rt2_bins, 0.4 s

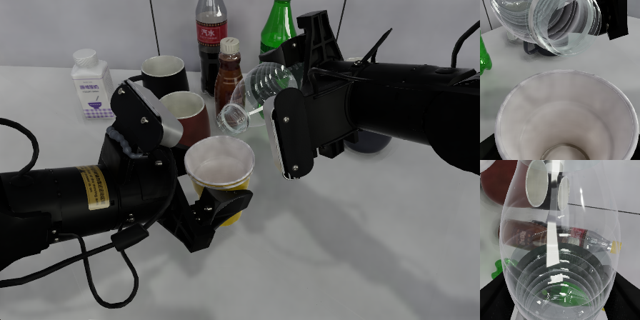R 336 -68 197, 75 55 -37, 25 28 93, 60. L 245 -7 132, 55 -74 -40, -80 -60 0, 65. Camera 0 -28 398, 72 0 -70, 2 -100 2

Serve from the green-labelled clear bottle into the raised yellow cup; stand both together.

0 121 119 125 166 160 111 119 128 128 128 128 128 128 105
